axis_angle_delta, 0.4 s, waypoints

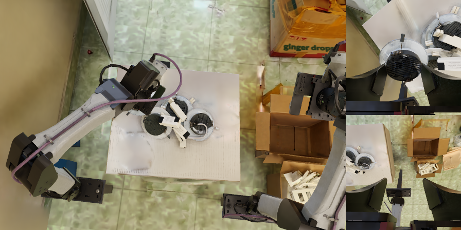R 280 -360 320, 49 -2 -87, -2 -100 1, 87. L 315 111 136, 46 -11 -88, -47 -87 -14, 75. Camera 31 -28 1037, 25 3 -97, 11 -99 0

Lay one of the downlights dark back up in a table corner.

left position: 8.8 2.5 -5.6; rotation: -0.39 0.91 -0.14 8.7; gripper: 3.4
